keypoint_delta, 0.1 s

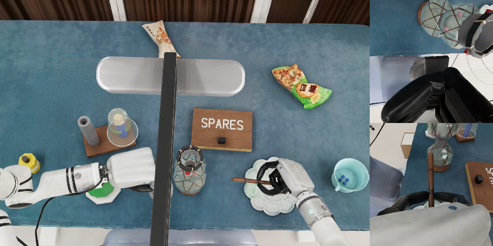R 196 1107 330, -81 59 0, 0 -1 100, 9, tips 3 104 112, -12 115 144, -18 70 92, -34 75 80, -51 77 69. L -67 997 287, 45 87 -20, 89 -42 18, 24, tips -2 98 117, 17 122 145, 20 69 88, 37 74 78, 53 77 69. Camera 1209, 0 91 42, 100 0 0

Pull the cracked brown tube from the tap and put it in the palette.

R512511507515520508515520490t500500501i500500500 L489533496477514499504498503t500500500i500499500
